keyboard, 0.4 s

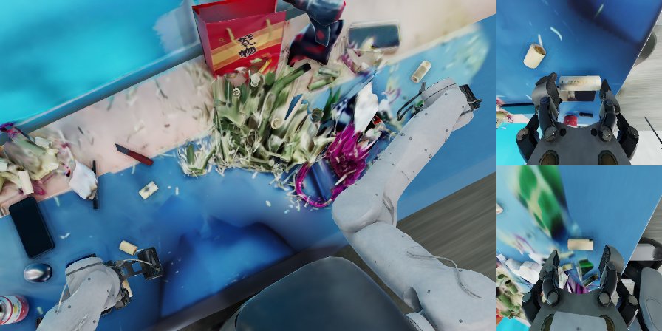R 469 1235 380, 16 98 7, 44 0 -90, 80. L -309 1222 -17, 0 100 1, 37 1 -93, 72. Camera 1276, 0 97 23, 100 0 0

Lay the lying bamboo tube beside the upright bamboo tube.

R> x1 L> a5 f4 s2 x14
